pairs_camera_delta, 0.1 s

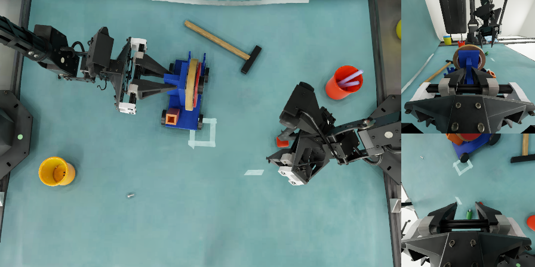R 158 31 715, -52 12 85, 49 -77 41, 50. L -64 -107 732, 98 15 10, -13 97 -21, 12. Camera 782, 1 -21 -98

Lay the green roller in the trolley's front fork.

R: position x=+11 y=+9 z=-4 rotation rx=+2.5 ry=+5.2 rz=+3.1 grip=-1 | L: position x=+0 y=+0 z=+0 rotation rx=+0.0 ry=+0.0 rz=+0.1 grip=-12
